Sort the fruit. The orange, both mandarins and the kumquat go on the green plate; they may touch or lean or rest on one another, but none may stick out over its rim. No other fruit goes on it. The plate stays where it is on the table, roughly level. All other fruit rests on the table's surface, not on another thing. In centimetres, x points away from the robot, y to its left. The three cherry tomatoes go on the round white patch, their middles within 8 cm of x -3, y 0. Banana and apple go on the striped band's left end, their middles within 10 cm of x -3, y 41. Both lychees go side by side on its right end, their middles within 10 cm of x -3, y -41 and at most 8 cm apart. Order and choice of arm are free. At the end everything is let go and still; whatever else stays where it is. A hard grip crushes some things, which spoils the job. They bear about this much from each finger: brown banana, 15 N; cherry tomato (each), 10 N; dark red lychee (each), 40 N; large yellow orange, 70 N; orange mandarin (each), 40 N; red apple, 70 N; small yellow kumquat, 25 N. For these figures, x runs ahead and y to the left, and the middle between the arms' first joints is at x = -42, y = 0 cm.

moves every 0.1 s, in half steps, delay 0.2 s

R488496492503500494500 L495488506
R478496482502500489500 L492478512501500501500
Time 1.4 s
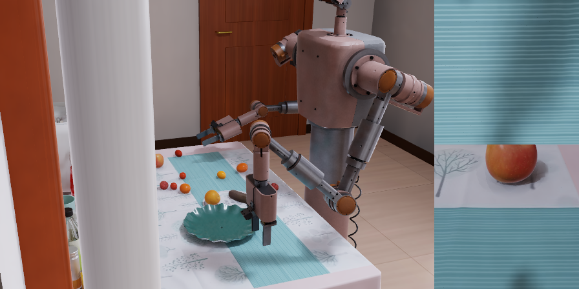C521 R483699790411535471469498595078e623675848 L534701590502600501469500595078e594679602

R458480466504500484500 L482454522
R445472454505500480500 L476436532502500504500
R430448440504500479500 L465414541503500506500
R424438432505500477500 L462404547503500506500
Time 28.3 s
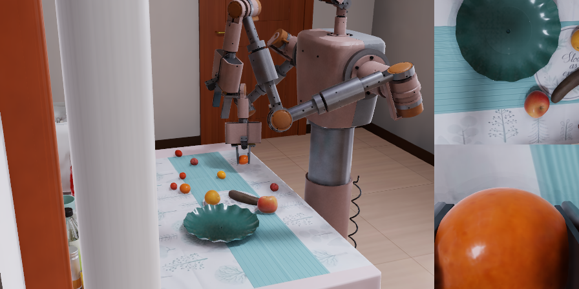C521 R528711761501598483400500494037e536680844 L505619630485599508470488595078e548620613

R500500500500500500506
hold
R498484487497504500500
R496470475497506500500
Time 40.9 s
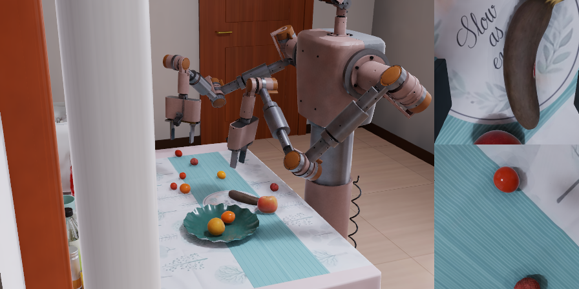C521 R467683746495599491411500545078e502658809 L520688696485599509553500585051e563659628

L518530498
L521560498
L520582497e551558495
L517590497e560564504
L514590500
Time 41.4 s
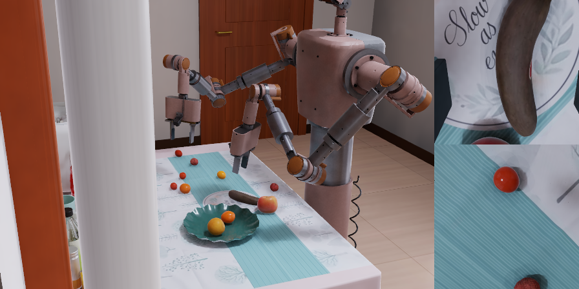C521 R467683746495599491411500545078e502658809 L522696696484598509553500585051e567663627

L507580498501498499500
L504570498e549542513
L503556497e549540524
L506548500
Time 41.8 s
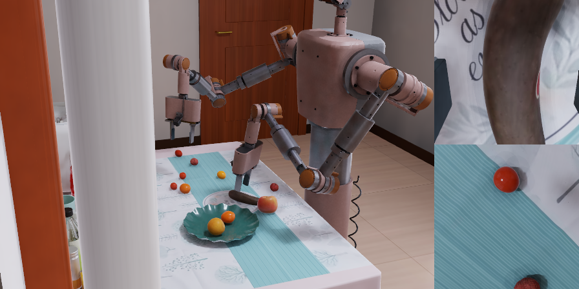C521 R467683746495599491411500545078e502658809 L524712696485598509553500585051e576672626

L503534503
L500526500e526518519
L501514499500500500495e526518525
L504506501500498500495
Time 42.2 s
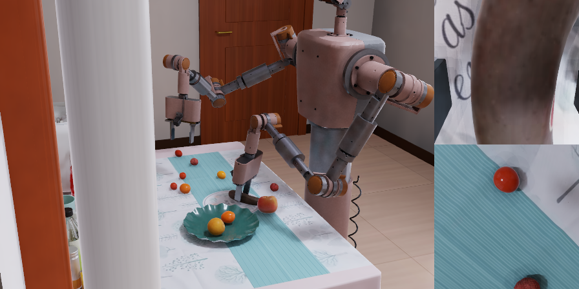C521 R467683746495599491411500545078e502658809 L524721696485598509553500585051e582678629

L501500501500498500495
L500500500500500500495
L500500500500500500495e512508517
L500502500500500500495e515510519
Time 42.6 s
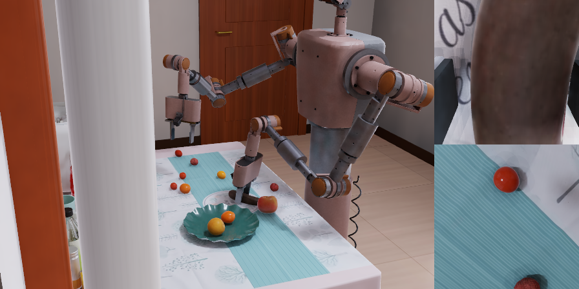C521 R467683746495599491411500545078e502658809 L524722695485598509552500585045e586680631

L501502501500498500495
L500500500500500500495
L499500499500500500495
L499502499500500500495
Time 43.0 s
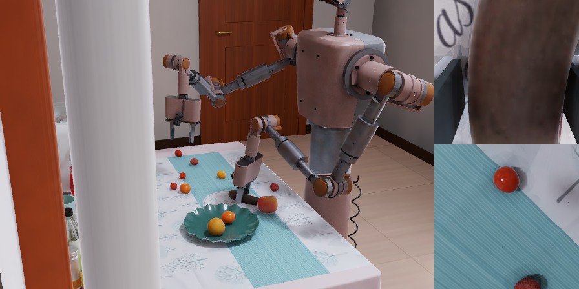C521 R467683746495599491411500545078e502658809 L524722696485598509552500586039e587681633

L500502500500500500495
L500500500500500500495e510506515
L500502500500500500495e510506515
L501502501500500500495
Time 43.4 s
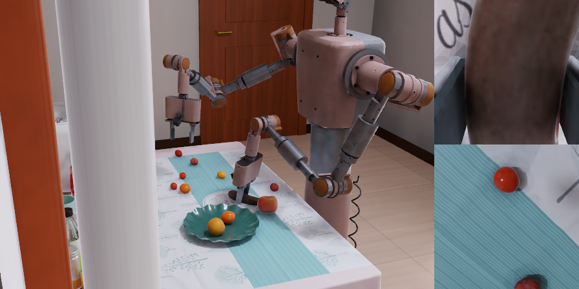C521 R467683746495599491411500545078e502658809 L524723696484598509552500585033e587681634

L500492500500500500495
L499484499
L500468500
L499452501
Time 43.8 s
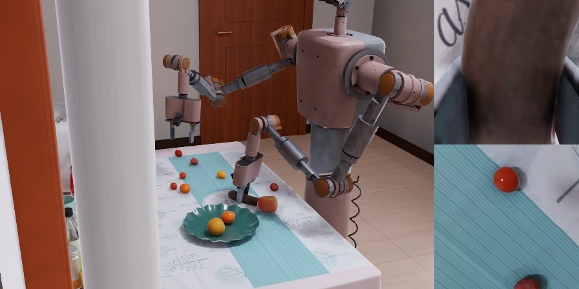C521 R467683746495599491411500545078e502658809 L524722695485598509552500585028e588681635

L499450501
L499458501
L499476501
L499492501
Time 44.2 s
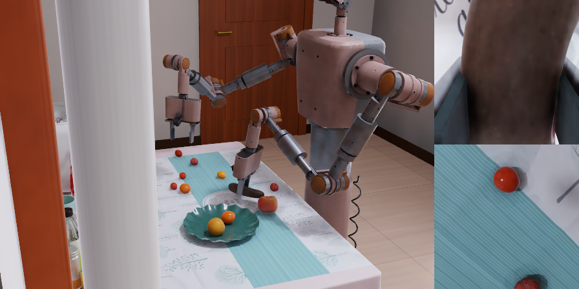C521 R467683746495599491411500545078e502658809 L524714695485598509552500585028e586680637

hold
hold
L500480494
L500462489
L505450453
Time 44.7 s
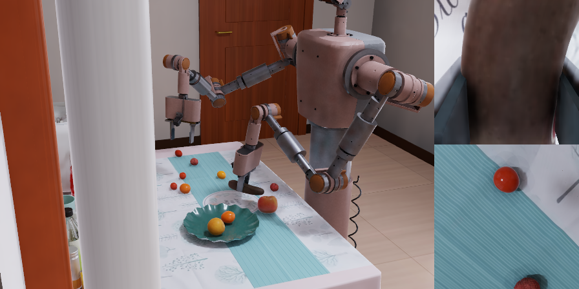C521 R467683746495599491411500545078e502658809 L524711695485598509552500585028e585679637

L511446418
L514460385e500500415
L517474371e511502395
L519488359
